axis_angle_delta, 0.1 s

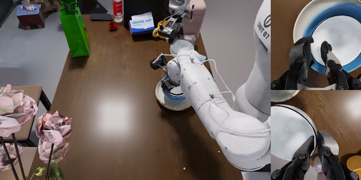R 323 -297 176, 4 24 -97, 79 -60 -12, 5. L 348 -75 99, 7 -35 -93, -86 -49 13, 14. Camera 492 497 819, 1 -61 -79, -100 -2 0

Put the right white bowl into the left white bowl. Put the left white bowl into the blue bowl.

right position: 0.0 0.0 0.0; rotation: 0.03 0.89 -0.46 0.1; gripper: 0.0
left position: 0.2 0.3 2.0; gripper: 1.4
